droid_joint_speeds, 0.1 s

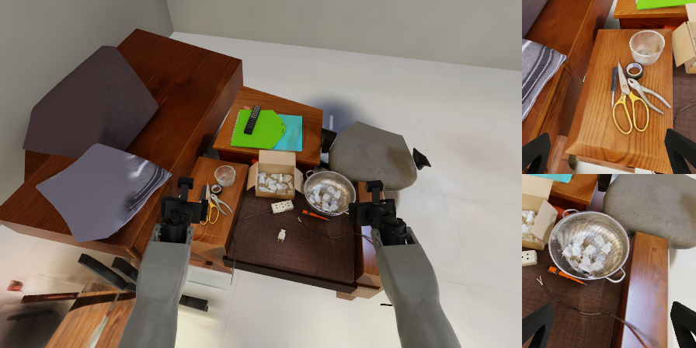R joints 7 -9 0 97 0 -40 -1, 588 -299 343, 77 -10 -63, 0 -99 16, 89. L joints -6 9 -1 -97 -1 40 -1, 598 284 349, 78 9 -62, -2 -99 -17, 89. Torso joints -310. Base. Camera 159 60 1080, 60 -2 -80, -1 -100 1

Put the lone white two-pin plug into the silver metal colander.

[0.00, 0.00, 0.00, 0.00, 0.00, 0.00, 0.00, 0.01, 0.00, 0.00, 0.00, 0.00, 0.00, 0.00, 0.00, 0.01, 0.000, 0.050, -0.002, 0.06]
